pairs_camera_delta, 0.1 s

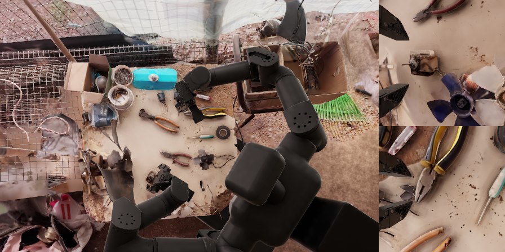R -22 -91 1444, 0 16 99, -86 50 -8, 49. L -155 228 1319, -38 6 92, -49 84 -25, 84. Camera 1418, 0 -17 -99

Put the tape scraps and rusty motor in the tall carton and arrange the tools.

R: position x=+0 y=+0 z=-2 rotation rx=+0.0 ry=+0.0 rz=+0.1 grip=-37 | L: position x=+0 y=+0 z=+0 grip=+1
